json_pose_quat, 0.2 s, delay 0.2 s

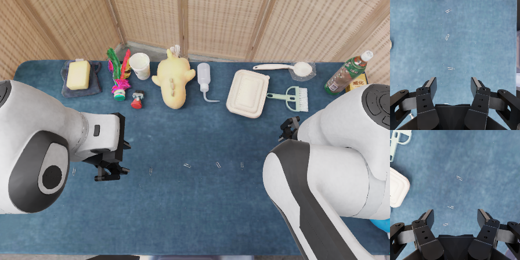R 422 -250 238, 9 1 -100, -92 -38 -9, 67. L 360 158 237, 5 -28 -96, -99 -16 0, 52. Camera 230 -29 833, 35 3 -93, 12 -99 1
{"right": {"position": [0.422, -0.250, 0.238], "rotation": [0.031, -0.830, 0.556, -0.034], "gripper": 0.067}, "left": {"position": [0.360, 0.158, 0.237], "rotation": [0.091, 0.753, -0.643, 0.108], "gripper": 0.052}}

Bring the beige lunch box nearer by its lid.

{"right": {"position": [0.490, -0.247, 0.199], "rotation": [0.060, -0.891, 0.449, -0.038], "gripper": 0.056}, "left": {"position": [0.382, 0.105, 0.186], "rotation": [0.140, 0.771, -0.596, 0.176], "gripper": 0.033}}
